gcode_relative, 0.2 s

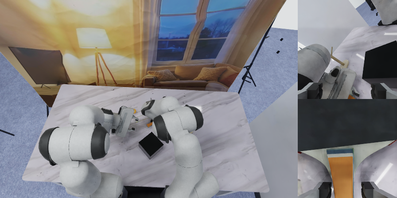R 491 -41 19, -17 29 -94, -88 -48 1, 37. L 381 82 209, 3 -92 -40, -64 29 -71, 59. Camera -106 -9 1217, 57 1 -82, 5 -100 2

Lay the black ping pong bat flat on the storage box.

T1 G91 G1 X0.0 Y0.0 Z0.0 A0.0 B0.0 C0.4 S31.6
T2 G91 G1 X0.0 Y0.0 Z0.0 A0.0 B0.0 C0.0 S59.7
